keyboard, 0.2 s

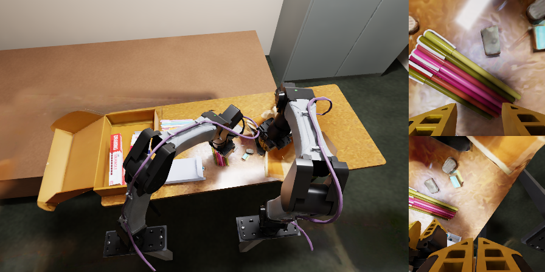R 196 677 383, -17 99 -1, 53 9 -84, 0. L 55 784 436, 15 97 21, 68 5 -73, 35. Camera 854, -2 85 53, 100 2 0

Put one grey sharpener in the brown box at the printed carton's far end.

R> d22 r11 s2 i2 q4 l2 L> d20 f8 w7 q4 x1
